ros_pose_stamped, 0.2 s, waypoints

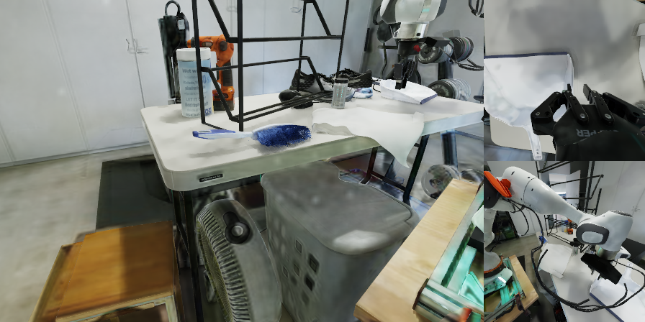R 538 440 63, -1 -2 -100, -100 4 1, 35. Camera -636 51 253, 59 68 -43, 75 -66 -1
pose: {position: {x: 0.5384, y: 0.4402, z: 0.0631}, orientation: {x: 0.693, y: -0.721, z: 0.002, w: 0.011}}
gripper: {position: 0.0353}

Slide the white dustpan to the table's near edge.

pose: {position: {x: 0.5486, y: 0.4439, z: 0.0373}, orientation: {x: 0.695, y: -0.719, z: 0.001, w: -0.001}}
